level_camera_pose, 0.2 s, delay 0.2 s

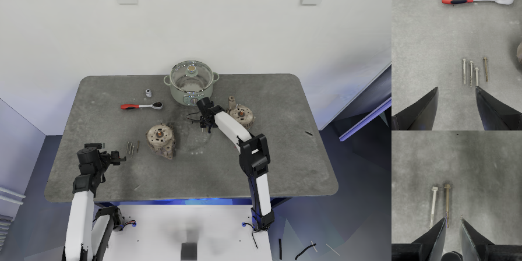R 78 918 575, 1 92 40, 100 -2 2, 14. L -349 822 367, -4 68 74, 100 0 5, 39. Camera 979, 1 86 50, 100 -1 0
R520729394501592540600498502014 L413706342496568574600500505039

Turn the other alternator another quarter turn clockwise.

R531723384502589546600498500007 L413706342496568573600500505040
